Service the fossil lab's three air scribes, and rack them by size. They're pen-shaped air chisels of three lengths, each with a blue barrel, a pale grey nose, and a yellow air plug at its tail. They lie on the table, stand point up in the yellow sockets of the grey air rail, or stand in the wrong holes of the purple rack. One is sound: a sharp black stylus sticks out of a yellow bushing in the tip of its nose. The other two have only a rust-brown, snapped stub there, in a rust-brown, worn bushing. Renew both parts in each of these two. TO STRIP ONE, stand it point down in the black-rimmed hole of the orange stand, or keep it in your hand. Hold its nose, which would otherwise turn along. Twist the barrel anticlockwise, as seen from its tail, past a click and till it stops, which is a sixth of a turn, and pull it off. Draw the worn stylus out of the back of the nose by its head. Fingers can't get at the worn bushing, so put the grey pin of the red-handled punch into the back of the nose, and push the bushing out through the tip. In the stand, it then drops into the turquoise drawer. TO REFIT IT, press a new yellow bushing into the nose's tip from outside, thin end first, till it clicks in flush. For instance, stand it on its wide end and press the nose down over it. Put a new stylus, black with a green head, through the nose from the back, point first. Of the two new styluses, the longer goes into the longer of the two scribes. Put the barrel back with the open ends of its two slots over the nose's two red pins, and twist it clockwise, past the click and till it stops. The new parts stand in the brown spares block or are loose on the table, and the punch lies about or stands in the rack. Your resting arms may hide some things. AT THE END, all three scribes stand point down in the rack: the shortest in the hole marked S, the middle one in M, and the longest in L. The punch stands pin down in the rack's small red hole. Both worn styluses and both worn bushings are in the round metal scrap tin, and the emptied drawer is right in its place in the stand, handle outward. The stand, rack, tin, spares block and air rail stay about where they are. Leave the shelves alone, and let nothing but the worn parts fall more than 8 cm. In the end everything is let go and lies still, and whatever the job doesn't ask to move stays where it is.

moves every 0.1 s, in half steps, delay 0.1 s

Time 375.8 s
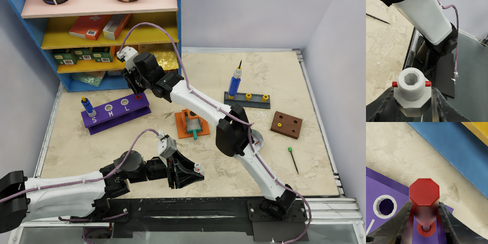C560 R451699409433548557566501576019 L514681313599498516514455412028

R503504503
R506506501504500505490
R510508497508500509490
R513510494512500514490
R515510493513498515490
R515512493513498515490
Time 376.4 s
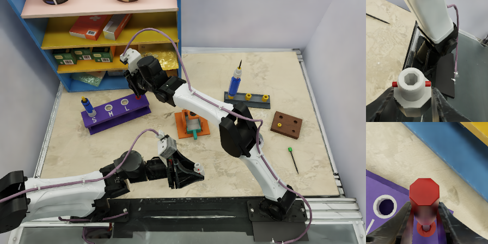C560 R452699408431541559566501576019 L514681313599498516514455412028

R515514493513498515490
R515516493511498517490
R515514493511498517490
R512524498507500512490
R507514502508500509490
